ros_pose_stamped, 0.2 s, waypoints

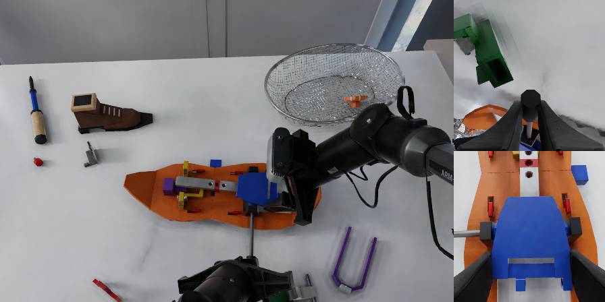R 392 -97 61, 9 57 -82, 99 -12 3, 66. L 256 -46 54, 52 -37 -77, 10 92 -37, 15. Camera 83 -6 643, 56 -2 -83, -3 -100 0
right_pose: {position: {x: 0.3917, y: -0.0974, z: 0.0613}, orientation: {x: -0.711, y: -0.635, z: -0.235, w: 0.190}}
right_gripper: {position: 0.0656}
left_pose: {position: {x: 0.2556, y: -0.0458, z: 0.0541}, orientation: {x: -0.006, y: 0.942, z: -0.196, w: 0.273}}
left_gripper: {position: 0.0153}

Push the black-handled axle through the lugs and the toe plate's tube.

right_pose: {position: {x: 0.3877, y: -0.0960, z: 0.0604}, orientation: {x: -0.707, y: -0.639, z: -0.230, w: 0.198}}
right_gripper: {position: 0.0250}
left_pose: {position: {x: 0.2696, y: -0.0459, z: 0.0571}, orientation: {x: -0.012, y: 0.941, z: -0.199, w: 0.274}}
left_gripper: {position: 0.0000}
